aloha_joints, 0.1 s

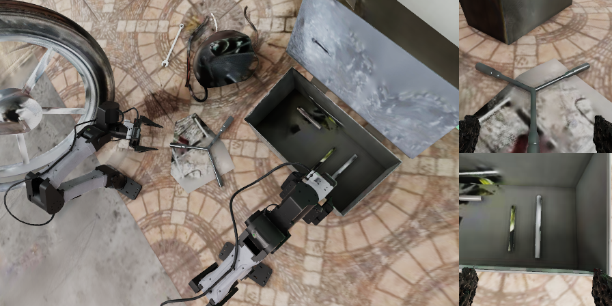R joints -17 86 111 -75 0 -1, 344 -410 332, 61 -17 -77, -27 -96 0, 84. L joints 3 64 35 -24 62 50, 246 174 150, 32 -87 -37, -94 -34 -1, 84. Camera 280 -428 1215, 4 30 -95, 49 -84 -24
[0.055, 1.113, 0.615, -0.421, 1.086, 0.876, 0.89, -0.293, 1.508, 1.938, -1.307, -0.007, -0.016, 0.90]

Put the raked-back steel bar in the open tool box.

[0.055, 1.113, 0.615, -0.421, 1.086, 0.876, 0.90, -0.288, 1.499, 1.940, -1.282, -0.008, -0.015, 0.90]
